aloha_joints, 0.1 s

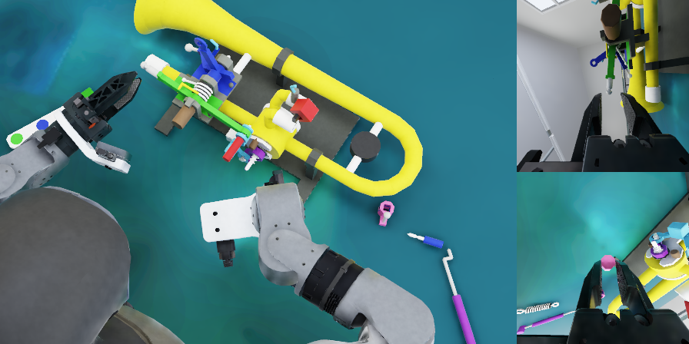R joints -69 -57 69 -35 -12 48 66, 258 -83 84, 24 15 -96, 81 51 28, 17. L joints -10 54 -22 -4 51 -2 26, 340 153 146, 89 -44 15, 21 8 -98, 27. Camera 6 -175 949, 33 14 -93, 40 -92 0
[-0.169, 0.941, -0.390, -0.066, 0.896, -0.030, 0.447, 0.32, -1.203, -1.002, 1.212, -0.604, -0.204, 0.845, 1.144, 0.21]

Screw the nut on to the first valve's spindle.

[-0.169, 0.941, -0.390, -0.066, 0.896, -0.030, 0.447, 0.32, -1.334, -0.853, 1.450, -0.663, -0.432, 0.996, 1.220, 0.00]
